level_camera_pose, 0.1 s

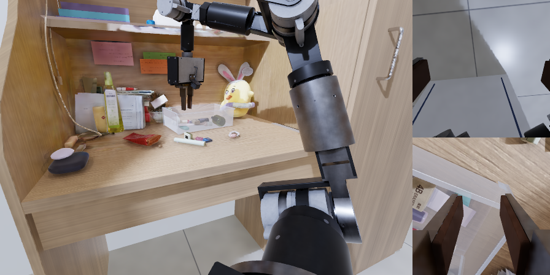R -72 108 715, -5 100 7, -58 2 -81, 25. L -355 315 -153, -3 100 -5, 28 -4 -96, 74. Base. Head -62 17. Camera 215, 0 31 95, 100 1 0
R482527429495600507442502419025 L411579212497600495528496404074 B500500500 E500500

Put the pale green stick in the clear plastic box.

R478530409499600501455500411023 L411579212497600495528497404074 E501500
